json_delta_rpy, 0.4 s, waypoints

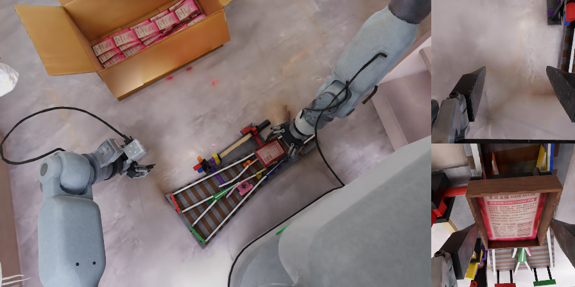R 243 -87 84, 1 50 -86, -100 2 1, 72. L 421 264 179, 5 -48 -88, -100 -6 -2, 60. Camera 151 199 1089, 21 -14 -97, -55 -84 0

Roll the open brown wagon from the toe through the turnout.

{"right": {"position": {"x": 2.2, "y": 50.9, "z": -1.0}, "rotation": {"roll": -0.1, "pitch": -0.1, "yaw": 0.0}, "grip": 0.31}, "left": {"position": {"x": 0.2, "y": 0.0, "z": 0.1}, "grip": 0.60}}
